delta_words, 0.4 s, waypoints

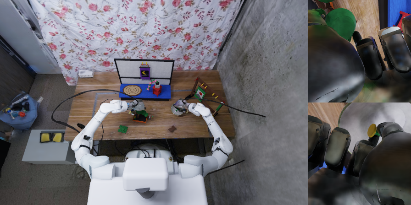R 233 1334 661, 0 100 1, 54 1 -84, 3, tips 6 -165 232, 5 -176 234, 9 -149 145, 31 -152 139, 49 -153 126. L -110 1215 590, -15 97 21, 82 0 57, 52, tips -37 142 229, -38 208 227, -17 158 128, 3 162 122, 21 171 111. Camera 1379, 1 88 48, 100 -1 0

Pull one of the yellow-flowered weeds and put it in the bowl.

R right 1 up 1 away 1 tipaway 0 open 27t496512506i497489504 L left 2 down 2 away 1 tipaway 0 close 16t500500500i500499500
